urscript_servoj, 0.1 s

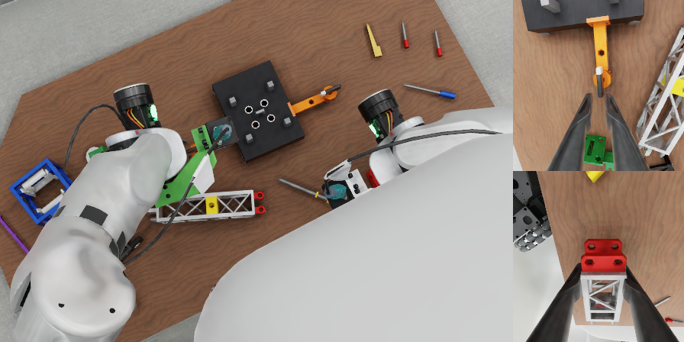R joints -47 -52 77 -17 42 24 68, 193 -156 62, 0 0 -100, 100 -2 0, 32. L joints -86 14 -125 38 -57 -29 9, 328 52 76, 13 -35 -93, -97 13 -19, 13. Camera 151 45 817, 15 -8 -99, -45 -89 0
servoj([-0.8211, -0.9130, 1.3417, -0.2991, 0.7339, 0.4259, 1.1946]) # right
rq_move(58) # right
servoj([-1.5005, 0.2397, -2.1855, 0.6584, -0.9866, -0.5084, 0.1612]) # left
rq_move(176) # left

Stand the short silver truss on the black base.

servoj([-0.8426, -0.9382, 1.3284, -0.3518, 0.7749, 0.4190, 1.2342]) # right
rq_move(255) # right
rq_move(178) # left
